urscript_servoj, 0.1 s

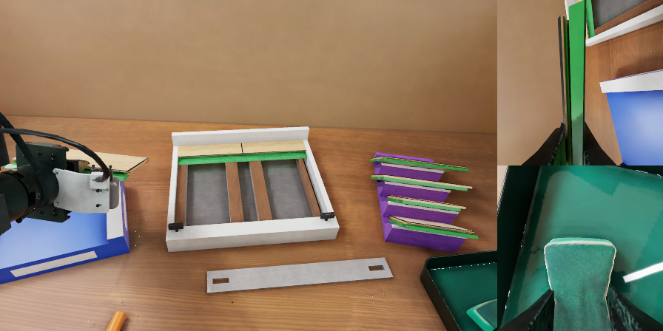R joints -55 94 49 -45 -24 -79, 200 -420 44, 34 22 -91, 41 -91 -7, 45. L joints 10 61 41 -12 15 100, 346 272 218, 86 -10 -51, -50 7 -86, 12. Camera -19 8 590, 72 0 -69, 3 -100 3
servoj([-0.9598, 1.6320, 0.8543, -0.7853, -0.4231, -1.3844]) # right
rq_move(133) # right
servoj([0.1756, 1.0647, 0.7166, -0.2022, 0.2704, 1.7442]) # left
rq_move(222) # left

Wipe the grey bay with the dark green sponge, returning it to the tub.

servoj([-0.9587, 1.5414, 0.9860, -0.9391, -0.4276, -1.3829]) # right
rq_move(163) # right
rq_move(255) # left
